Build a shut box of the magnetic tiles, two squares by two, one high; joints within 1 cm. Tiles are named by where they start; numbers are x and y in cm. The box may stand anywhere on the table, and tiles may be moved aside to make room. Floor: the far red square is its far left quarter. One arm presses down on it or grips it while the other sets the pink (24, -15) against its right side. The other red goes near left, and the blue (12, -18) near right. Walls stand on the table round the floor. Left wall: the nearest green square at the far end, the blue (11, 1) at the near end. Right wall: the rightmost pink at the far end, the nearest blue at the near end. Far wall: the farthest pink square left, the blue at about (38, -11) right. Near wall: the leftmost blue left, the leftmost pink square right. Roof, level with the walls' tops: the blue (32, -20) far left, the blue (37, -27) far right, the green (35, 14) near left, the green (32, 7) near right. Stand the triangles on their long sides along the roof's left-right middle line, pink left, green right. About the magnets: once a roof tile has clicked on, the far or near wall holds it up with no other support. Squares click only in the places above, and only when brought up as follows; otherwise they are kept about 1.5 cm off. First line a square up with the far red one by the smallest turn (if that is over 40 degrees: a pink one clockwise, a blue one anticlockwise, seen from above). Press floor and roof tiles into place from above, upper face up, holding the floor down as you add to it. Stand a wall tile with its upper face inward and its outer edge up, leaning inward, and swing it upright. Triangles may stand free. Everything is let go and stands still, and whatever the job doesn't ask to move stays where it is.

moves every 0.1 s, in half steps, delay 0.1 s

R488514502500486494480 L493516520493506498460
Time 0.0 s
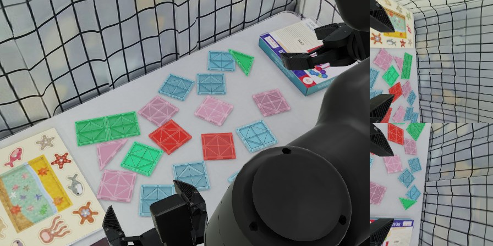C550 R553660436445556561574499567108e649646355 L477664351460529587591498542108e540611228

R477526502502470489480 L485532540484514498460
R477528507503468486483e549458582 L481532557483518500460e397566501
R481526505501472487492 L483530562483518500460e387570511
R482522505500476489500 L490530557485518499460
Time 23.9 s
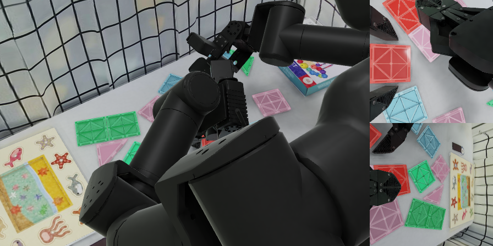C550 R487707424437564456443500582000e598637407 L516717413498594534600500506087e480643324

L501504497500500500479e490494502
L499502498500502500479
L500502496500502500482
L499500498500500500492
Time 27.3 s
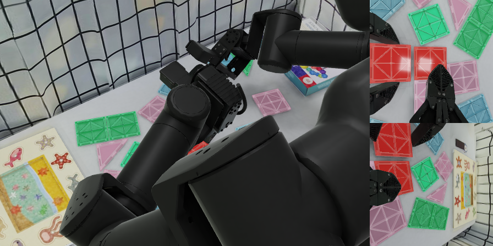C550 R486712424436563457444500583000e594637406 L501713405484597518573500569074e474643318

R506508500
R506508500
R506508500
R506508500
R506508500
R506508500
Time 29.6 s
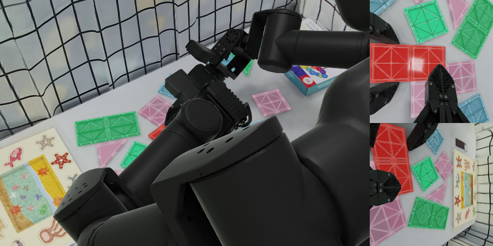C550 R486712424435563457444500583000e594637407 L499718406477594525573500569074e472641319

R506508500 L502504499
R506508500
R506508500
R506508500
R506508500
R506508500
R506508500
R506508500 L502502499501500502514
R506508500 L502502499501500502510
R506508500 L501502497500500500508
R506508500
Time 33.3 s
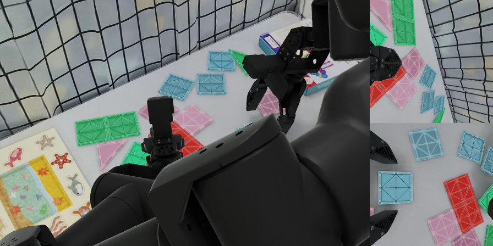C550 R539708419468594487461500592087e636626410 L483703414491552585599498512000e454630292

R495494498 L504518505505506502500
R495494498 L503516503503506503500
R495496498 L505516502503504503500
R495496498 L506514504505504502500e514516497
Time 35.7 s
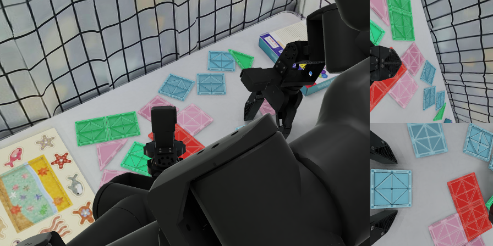C550 R538717419468594487460500592087e634629408 L485707416495547588600500506000e457634293

R504506499
R504504499500502500478
R504504499500500500478
R504504499500500500483
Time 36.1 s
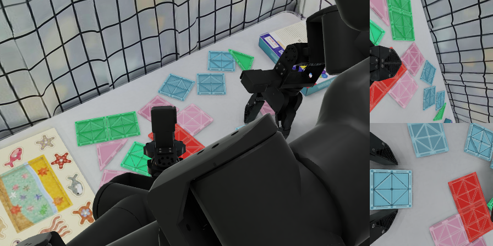C550 R538717418468594487461500592079e634630408 L485707416495547588600500506000e457634293

R504500500500500500492
R503500501499500498492
R503500501499500498492
hold
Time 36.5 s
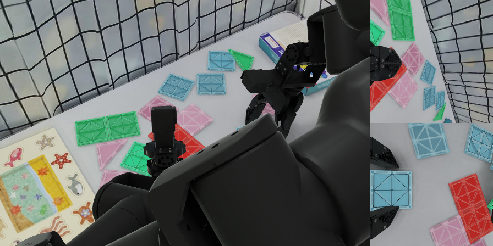C550 R539717418468594486461500592074e635629408 L485707416495547588600500506000e457634293

hold
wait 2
R500480500500498500490 L498516501
R498458501501494497490 L498534501
R470450501502484493490 L499536498
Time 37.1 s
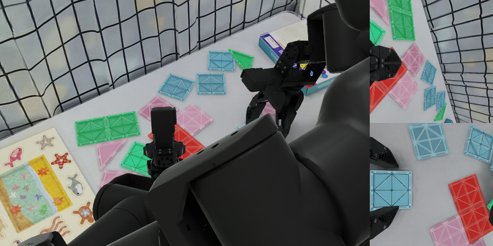C550 R539715418470594485460501591074e633629409 L484708417495547588600500506000e458634293

R444454500502476489490 L501530497
R451470502502482493490 L502518499
R448480505502484493490 L502508499
R444490500500480489490 L503504497
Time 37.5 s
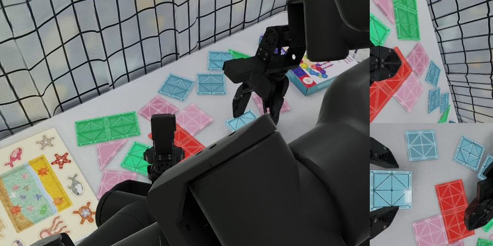C550 R531708418478596482448504586074e623626415 L484713417494546588600500506000e460637294

R440488500502480493490 L502504495
R454494503502484493490 L502504495
R462498502502488493490 L502504495
R462498502502488495490 L500504496
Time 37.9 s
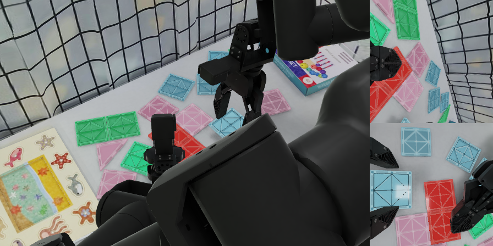C550 R522707417486597480439508579074e610624419 L484713417495546588600500506000e460637294

R470500501500490496490 L501504497
R479500502500494496490 L501504497
R488506502501496497490 L501504497
R492510501 L501504497
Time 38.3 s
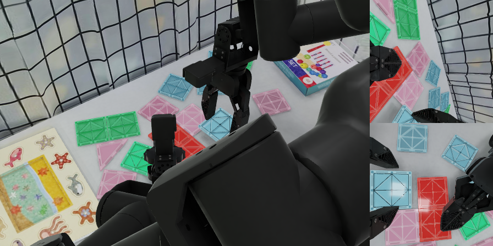C550 R517707417491597479434510575074e602623419 L484713417495546588600500506000e460637294

R496514500499496498490
R496514500
R496514501501496497490
R496512501
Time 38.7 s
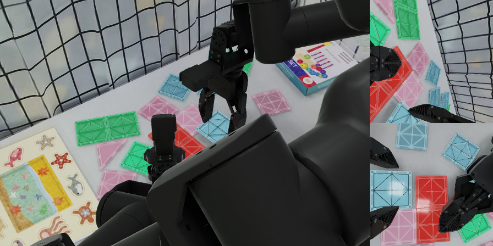C550 R516709417492597479433510573074e600623419 L484713417495546588600500506000e460637294

R497506497
hold
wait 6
R502510499
R502520499
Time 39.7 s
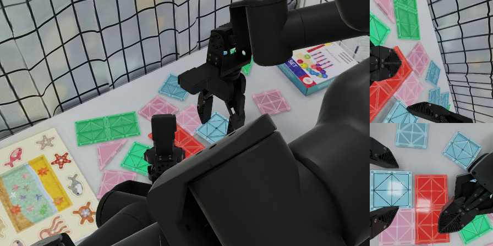C550 R515710417493598480432510573074e599624418 L484713417495546588600500506000e460637294

R503520497
R502516495
R499512498
R495508498
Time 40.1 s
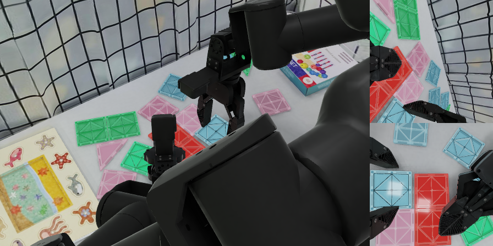C550 R515713417493598480432510573074e599625418 L484713417495546588600500506000e460637294

R491504499
R493504498504498505490
R498506501508498510490
R502508499508500510490
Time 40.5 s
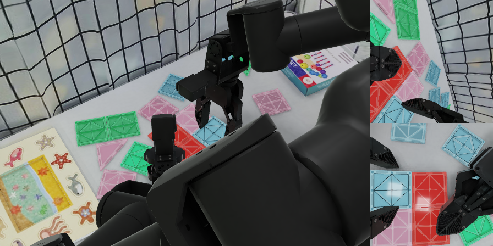C550 R514715417491598482431507572074e598626417 L484713417495546589600500506000e460637294

R504508499507500508490
R504504499506500504490
hold
hold
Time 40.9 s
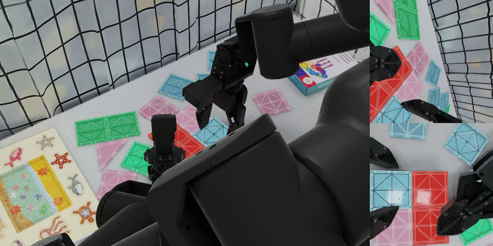C550 R514716417486598486431500573074e602627417 L484713417495546589600500506000e460637294

hold
hold
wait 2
R502500499498500501514
R500500500500500500511
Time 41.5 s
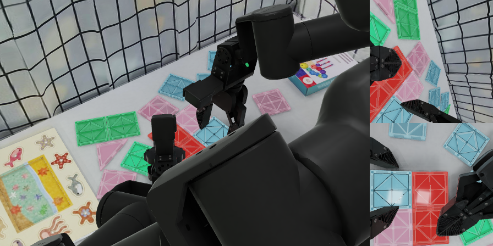C550 R514716417486598487431500572074e602627417 L484713417495546589600500506000e460637294

R500500500500500500508
hold
hold
hold
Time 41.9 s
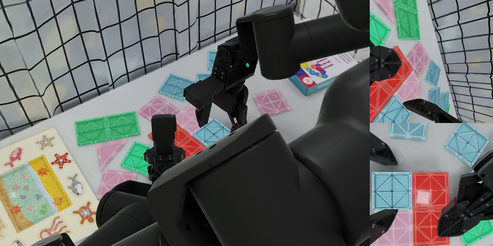C550 R514716417486598486431501573084e602627417 L484713417495546589600500506000e460637294

hold
R498486501
R498474501
R496476501501500502460
R494486502501502502460
R494494500500502500464
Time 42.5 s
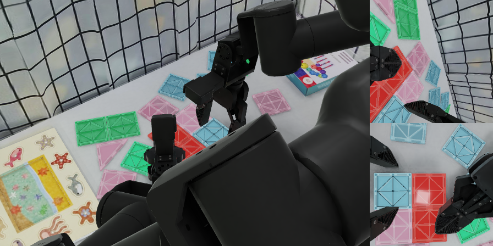C550 R514713416486598486431500572067e602626417 L484713417495546589600500506000e460637294

R491494499500500500483
R494496500500500500494
R497498503
hold
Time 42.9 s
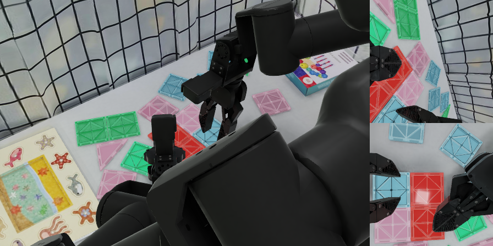C550 R513712416486598486431500572041e602626417 L484713417495546589600500506000e460637294

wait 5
R500506500
R500512500
R502512499
R503512497
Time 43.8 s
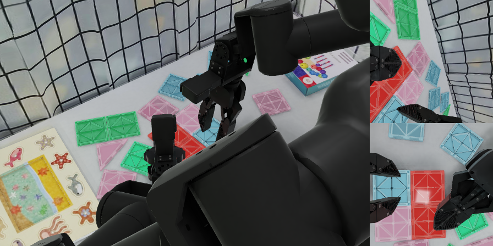C550 R512712417486598487431500573041e601626417 L484713417495546589600500506000e460637294

R503510497
R503510497
R503510497
R503510497
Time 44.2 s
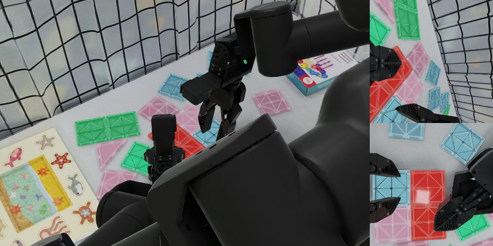C550 R512713417486598487431500573041e601626417 L484713417495546589600500506000e460637294

R502510495
R502512495
R503512497
R503512497
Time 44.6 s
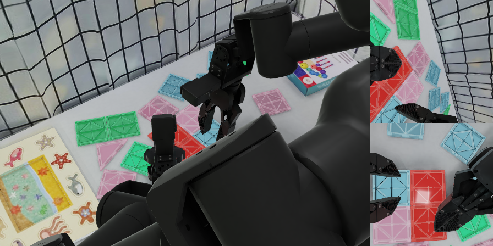C550 R512714417486598487431500573041e601627417 L484713417495546589600500506000e460637294

R500500500
hold
hold
hold
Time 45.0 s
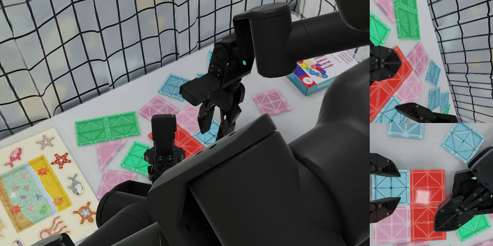C550 R512714417486598486431500573041e601627417 L484713417495546589600500506000e460637294

hold
R500490500
R500478500
R498480501
R498490501
hold
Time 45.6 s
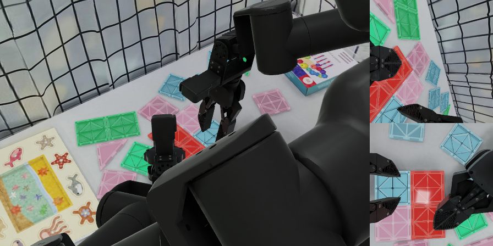C550 R512712417486598486431501573041e601626417 L484713417495546589600500506000e460637294

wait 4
R500500500
R501500497
hold
hold
hold
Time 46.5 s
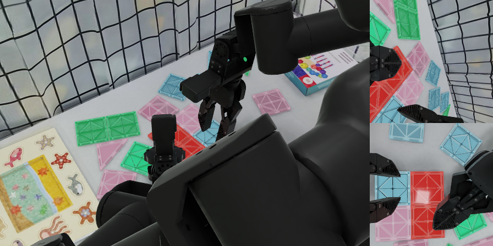C550 R512711417486598486431500573041e601626417 L484713417495546589600500506000e460637294

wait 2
R501506497
R503512497
R502512499
R502510499
R500508500
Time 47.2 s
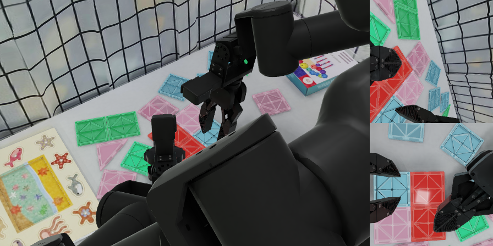C550 R513713416486598486431500573041e601626417 L484713417495546589600500506000e460637294

R499508498
R499508498
R499508498
R499510498
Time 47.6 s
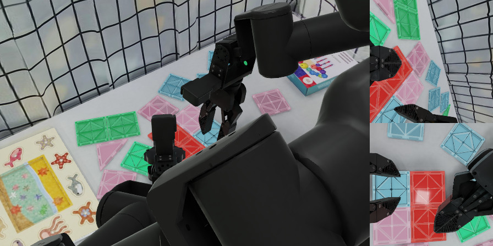C550 R513714416486598486432500573041e601627417 L484713417495546589600500506000e460637294

R500510500
R502512499
R500500500
hold
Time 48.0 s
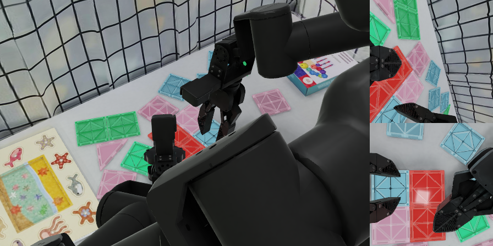C550 R512714417486598486431500573041e601627417 L484713417495546589600500506000e460637294

hold
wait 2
R492478501498504505500
R484454504495508510500
R457454510492514518500 L497484499
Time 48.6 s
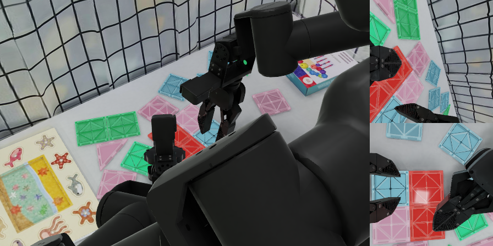C550 R512713416485598486432500573041e601627417 L484713417495546589600500506000e460637294

R437470514489518521500 L495464498496500500500
R444484511489516517500 L491458504
R446490510489516517540 L473440515500498500500
R438494511488516520540 L454434514497496499500
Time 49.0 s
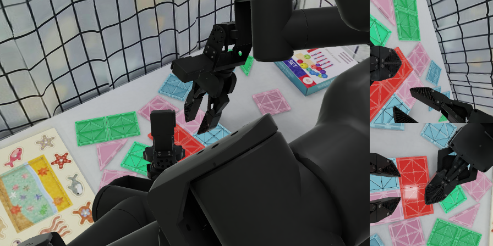C550 R501706419470594482441497581045e600628415 L484710415495550586600499506000e457633293

R440496512490516519538 L446428516498496501500
R443496513490516519520 L444430517498496501500
R440496510488516520509 L441434514496496500500
R440496512488518518500 L437434516496496501500
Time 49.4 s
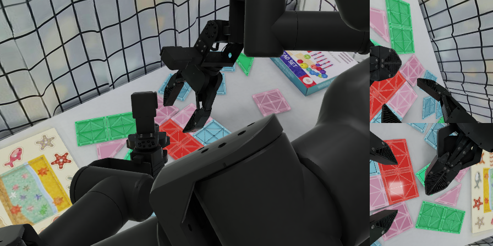C550 R490705421458588480450495586085e598632412 L476702415494555583600499508000e452627291

R439496513489518517500 L437432516498496501500e481468490
R437494514490516519500 L439434513498496501500e483470489
R440494510488516520500 L437434514496494501500
R445496513489516517500 L446440515498496501500
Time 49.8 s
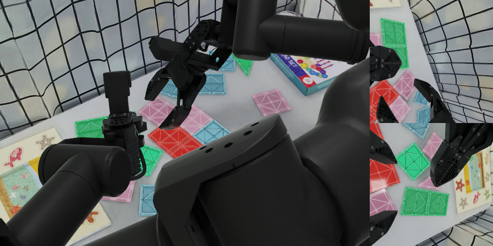C550 R476704424443579480462496592088e591635407 L463692414491560579599499512000e447619288

R450498510491514514500 L454444515500498500500
R458498508492512514500 L464456512500498500500
R466498507494510511500 L468460512501498502500
R478500504494508507500e488494502 L476466511
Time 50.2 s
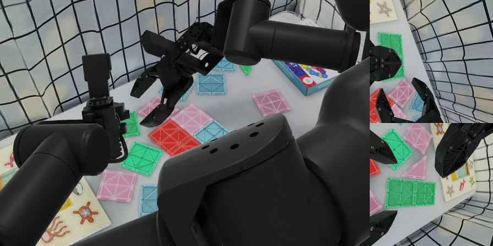C550 R467703426434573481470497595088e587637404 L456686415491563577599499513000e445615288

R484504504496506506500e491492505 L479470512503498501500
R491508510 L481472512
R492512507499504503500 L481472512500498500500
R488508502498504505500 L482474509
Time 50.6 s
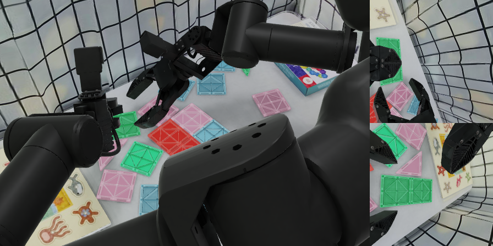C550 R464705427430569482474499597088e585636404 L453683415490564576599499514000e444613288

R488506502498504505500 L483472511
R493510503497504503500 L485474510
R492506501e496494506 L487476509
R496504501e499492509 L489480511
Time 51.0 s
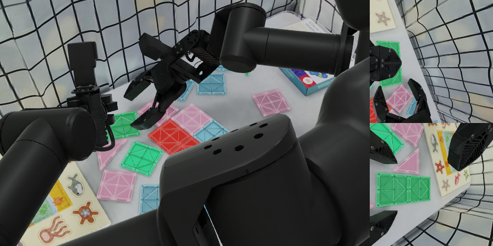C550 R462706427428567482476500597088e583637403 L450681415490565575599499514000e444611288

R500500506 L493484509
R500498506 L495484510
R499498503 L497484510
R500498504 L497484510
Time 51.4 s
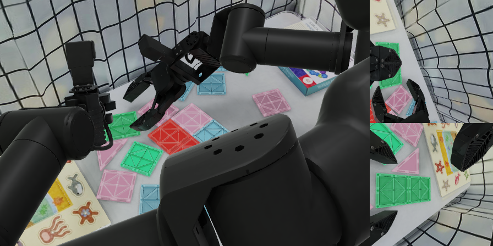C550 R462707427428567482476500597088e583636404 L450680415489565575599499514000e444611288

L498488507
L500492504
L499494503
L501498502
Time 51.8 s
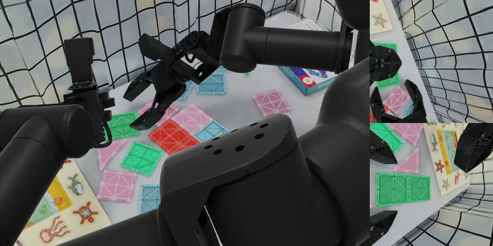C550 R462706427428567482476500597088e583636404 L449679416489564576599500515000e444611288

hold
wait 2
R500514500
R498526501
R499532498
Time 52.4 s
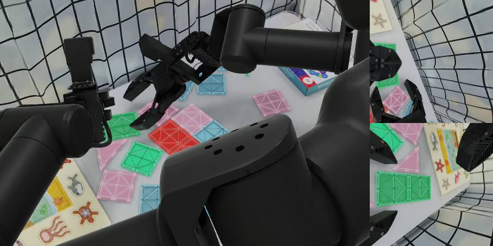C550 R462708428428567483477500597088e582636403 L449678416489564576599500515000e444611288

R499526496
R499514496
R499510496
R499512496
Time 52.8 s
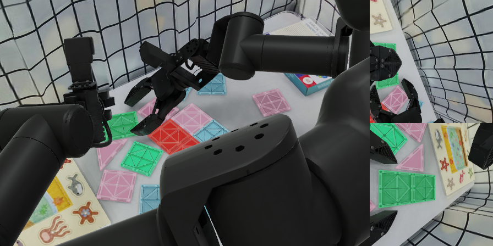C550 R462712428428567483477500597088e580636402 L449678416489564576599499515000e444611288

R501516497e493492505
R499516496e493492505
R501516502
R499512498
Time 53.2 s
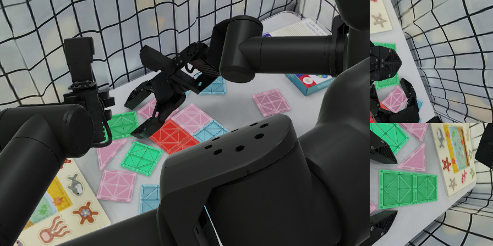C550 R461715428428567483477500597088e578635402 L449678416489564576599499515000e444611288

R499504496
hold
R499500498501500502478
R499500498501500502478
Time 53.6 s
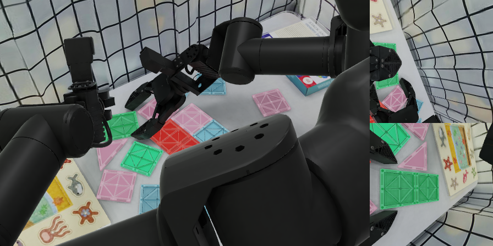C550 R461716428428567483477500597086e578635402 L449678416489564576599499514000e444611288

R500502496500500500482
R501502497500500500493
R501502497500500500493
R501502497500500500493
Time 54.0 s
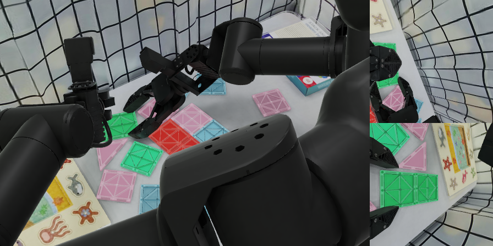C550 R461715428427567483477500597074e578635402 L449678416489564576599499514000e444611288

hold
hold
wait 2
R508476499500504500490
R515450499500506500490
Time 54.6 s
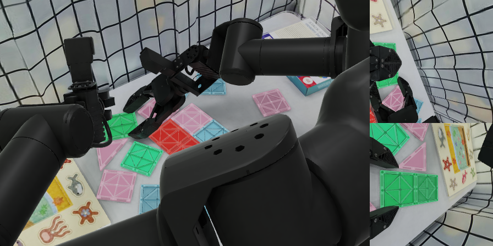C550 R462715427428567483477500597074e580635402 L449678416489564576599499514000e444611288

R535450495499510503490
R554466490499514503490
R573486483498514501490
R544490485499508503490
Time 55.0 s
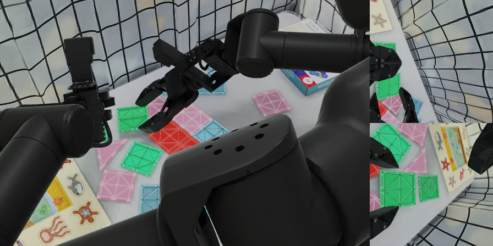C550 R471708427427567490486500599074e594638405 L449678416489564576599499514000e444611288

R543494488501508502490
R556496489501512502490
R572500487498514501490
R549500488498510501490
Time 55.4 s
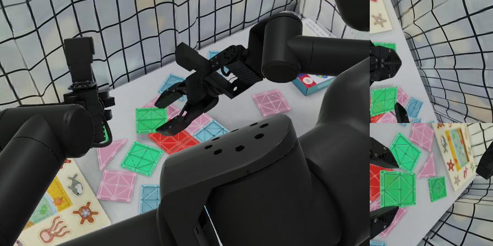C550 R482708424426567496494500600074e607641403 L449678416489564576599499514000e444611288

R547498488500510500490
R557494487501512502490
R572500485498514501490
R549500488498510501490
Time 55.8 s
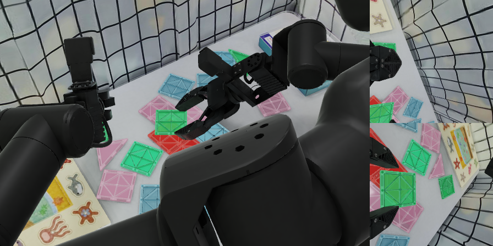C550 R493708422426567502503499600074e619643400 L449678416489564576599499514000e444611288

R548498490500510500490
R558496489501512502490
R573502485498514501490
R549502488498510501490
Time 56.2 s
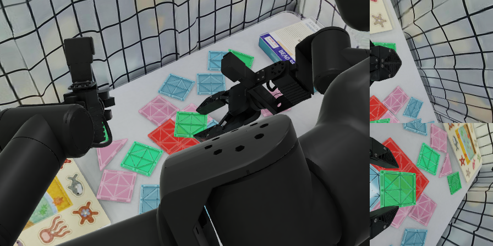C550 R505708420426567509511499599074e631642396 L449678416489564576599499514000e444611288

R548498490498510501490
R556494489501514502490
R572500487500516500490
R548502486498508501490
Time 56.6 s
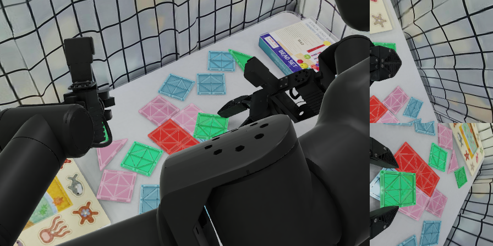C550 R517709418427567516520499598074e641640391 L449678416489564576599499514000e444611288

R550500490498508501490
R558496490501514502490
R573500485500516500490
R548502486498510501490
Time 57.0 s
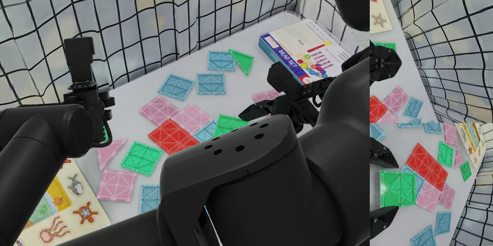C550 R528709417429567522529499596074e651635387 L449678416489564576599499514000e444611288

R550502490498510501490
R557498491501512502490
R563502486500512500490
R546502486498508501490
